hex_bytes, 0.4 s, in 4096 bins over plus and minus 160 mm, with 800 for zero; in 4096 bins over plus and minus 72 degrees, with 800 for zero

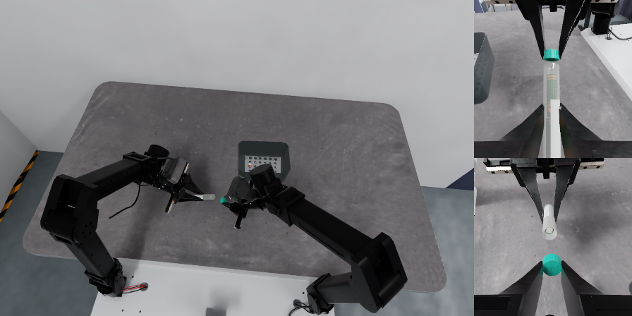R -12 810 359, -72 65 23, 31 1 95, 20. L -95 827 381, 88 41 -23, -25 1 -97, 16. Camera 942, 2 84 54, 100 -3 0

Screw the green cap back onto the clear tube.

8BC80183581E8B57CCFFF800800800800800800FFF
